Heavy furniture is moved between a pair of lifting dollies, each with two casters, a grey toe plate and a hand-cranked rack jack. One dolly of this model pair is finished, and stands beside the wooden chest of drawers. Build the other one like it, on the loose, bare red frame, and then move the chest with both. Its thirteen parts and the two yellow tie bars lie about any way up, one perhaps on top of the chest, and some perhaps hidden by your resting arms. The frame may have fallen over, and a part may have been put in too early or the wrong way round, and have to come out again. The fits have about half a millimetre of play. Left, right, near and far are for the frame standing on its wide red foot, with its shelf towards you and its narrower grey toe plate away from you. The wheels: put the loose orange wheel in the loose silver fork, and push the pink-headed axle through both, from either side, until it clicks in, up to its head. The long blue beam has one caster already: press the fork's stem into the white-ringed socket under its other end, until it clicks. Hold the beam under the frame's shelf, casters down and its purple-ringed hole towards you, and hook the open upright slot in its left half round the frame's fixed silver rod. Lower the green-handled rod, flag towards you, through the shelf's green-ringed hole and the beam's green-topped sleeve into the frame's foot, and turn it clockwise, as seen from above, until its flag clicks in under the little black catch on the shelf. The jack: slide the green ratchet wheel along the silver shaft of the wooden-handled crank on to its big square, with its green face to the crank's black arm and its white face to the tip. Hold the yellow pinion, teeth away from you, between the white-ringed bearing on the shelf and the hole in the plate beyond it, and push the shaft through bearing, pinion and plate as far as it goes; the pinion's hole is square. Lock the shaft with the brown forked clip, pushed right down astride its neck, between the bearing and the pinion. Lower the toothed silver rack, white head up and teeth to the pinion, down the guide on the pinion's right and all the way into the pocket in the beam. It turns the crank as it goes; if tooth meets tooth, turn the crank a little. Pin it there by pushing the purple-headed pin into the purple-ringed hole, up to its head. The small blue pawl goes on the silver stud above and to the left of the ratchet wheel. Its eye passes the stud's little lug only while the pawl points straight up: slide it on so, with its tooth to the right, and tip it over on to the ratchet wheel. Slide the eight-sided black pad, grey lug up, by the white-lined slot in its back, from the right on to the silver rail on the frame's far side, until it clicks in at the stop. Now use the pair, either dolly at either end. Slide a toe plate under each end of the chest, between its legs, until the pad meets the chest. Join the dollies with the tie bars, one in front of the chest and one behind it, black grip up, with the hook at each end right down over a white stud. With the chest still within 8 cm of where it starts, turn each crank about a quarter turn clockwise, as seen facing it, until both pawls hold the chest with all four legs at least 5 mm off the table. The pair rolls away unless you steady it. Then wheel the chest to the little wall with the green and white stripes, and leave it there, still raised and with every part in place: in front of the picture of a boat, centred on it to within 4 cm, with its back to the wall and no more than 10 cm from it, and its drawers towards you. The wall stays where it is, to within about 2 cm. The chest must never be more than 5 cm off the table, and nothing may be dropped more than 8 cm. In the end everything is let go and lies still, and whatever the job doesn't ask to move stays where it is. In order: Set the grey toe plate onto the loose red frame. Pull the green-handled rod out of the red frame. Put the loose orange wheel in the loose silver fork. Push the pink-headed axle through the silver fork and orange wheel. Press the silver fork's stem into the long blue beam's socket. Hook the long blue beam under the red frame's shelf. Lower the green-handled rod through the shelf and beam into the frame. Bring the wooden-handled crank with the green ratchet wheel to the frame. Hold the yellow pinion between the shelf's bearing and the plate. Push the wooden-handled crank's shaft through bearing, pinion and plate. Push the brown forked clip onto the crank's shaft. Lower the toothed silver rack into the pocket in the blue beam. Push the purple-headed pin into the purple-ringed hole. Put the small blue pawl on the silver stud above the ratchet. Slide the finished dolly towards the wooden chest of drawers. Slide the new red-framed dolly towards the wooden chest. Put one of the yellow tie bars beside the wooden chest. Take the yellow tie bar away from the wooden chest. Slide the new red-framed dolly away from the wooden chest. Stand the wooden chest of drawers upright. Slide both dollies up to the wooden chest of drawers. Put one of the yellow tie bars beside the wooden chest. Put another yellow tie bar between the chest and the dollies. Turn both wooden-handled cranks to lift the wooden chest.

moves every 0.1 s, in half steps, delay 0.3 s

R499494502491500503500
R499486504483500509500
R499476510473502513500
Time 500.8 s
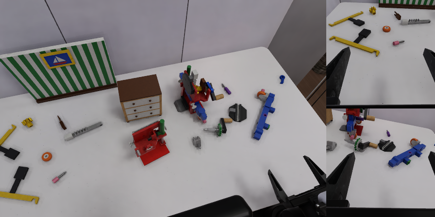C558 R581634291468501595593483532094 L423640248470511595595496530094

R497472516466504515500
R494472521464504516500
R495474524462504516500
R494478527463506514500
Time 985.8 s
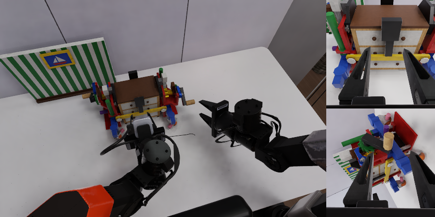C558 R531644337446543572512589456045 L484632322475518595597497526040

L445486482494498479500
L441476480497498474500
L438482477493500467500
L446488484494498479500
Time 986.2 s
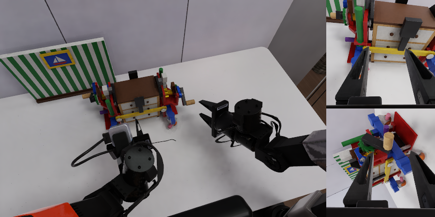C558 R531644337446543572512589456045 L474629317478524594595484527045

L453478490497496476500
L450486492493496467500
L435492493490490464500
L437486496492490464500
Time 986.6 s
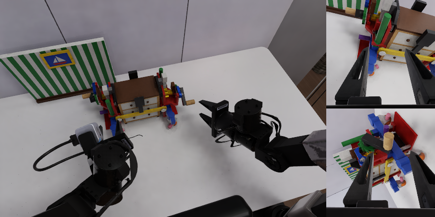C558 R531644337446543572512589456045 L466627314484532593591468526045

L442488499492492464500
L442490499490490464500
L446494507490488464500
L451498517489488466500
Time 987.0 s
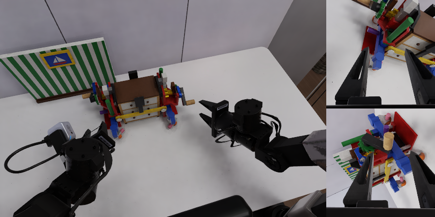C558 R531644337446543572512589456045 L455629313489544589579450535045

L455502524489486466500
L458506529487484467500
L459510532487486467500
L459510534487486467500
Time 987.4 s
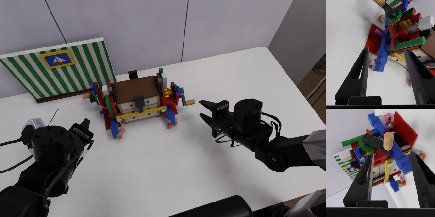C558 R531644337446543572512589456045 L446628315495553585561434544045

L461512534487484467500
L466512538485484466500
L477518541484484468500
L484520547486484469500
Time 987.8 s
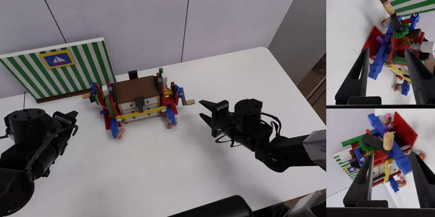C558 R531644337446543572512589456045 L439630320501561580539426555045

L493524550486484469500
L493524552484482468500
R493500502502498501500 L495526551484482468500
R486502506 L495526553486484469500
